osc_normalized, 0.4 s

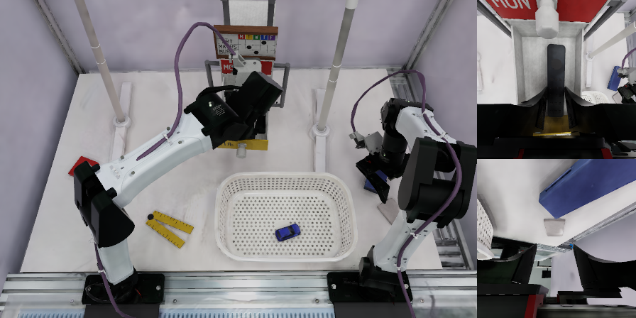R 235 -400 79, -20 -11 -97, 48 -88 0, 80. L 338 -12 267, 77 -11 -62, -8 -99 7, 35. Camera -175 0 944, 51 2 -86, 0 -100 -2

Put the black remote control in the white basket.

[0.000, 0.000, 0.000, 0.000, 0.000, 0.000, -0.81, -0.030, -0.015, 0.185, -0.069, 0.133, -0.080, 1.00]
